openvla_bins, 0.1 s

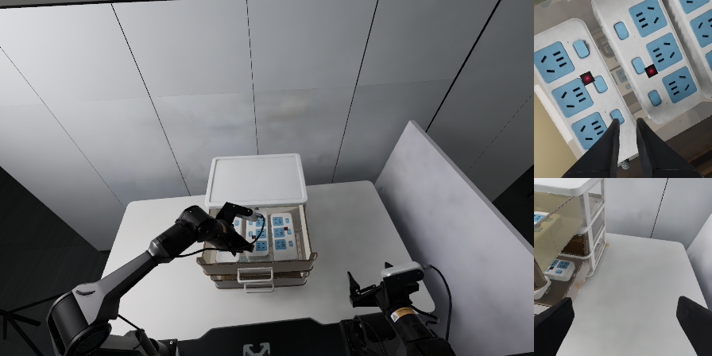R 271 250 646, -12 -34 93, 97 -22 4, 100. L -94 198 725, 25 44 86, 90 21 -37, 15. Camera 920, -3 -67 -74

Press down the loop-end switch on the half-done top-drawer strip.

128 128 128 128 128 128 255 127 123 133 134 121 125 37
